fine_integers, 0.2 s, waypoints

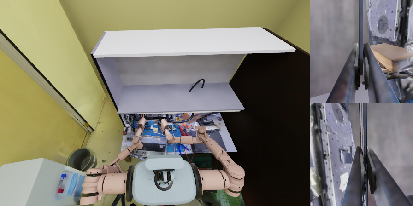R 637 -23 95, 94 29 -20, 25 -13 96, 4. L 642 141 116, 93 -23 -27, -25 12 -96, 4. Camera -66 37 1241, 63 -1 -78, -3 -100 -1
63742,-2280,9541,13577,15124,14241,360,64202,14120,11563,-12012,16351,-11821,364

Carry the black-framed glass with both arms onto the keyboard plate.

64244,-2736,9491,13791,15030,13761,0,65392,13556,10866,-12002,16585,-12269,0
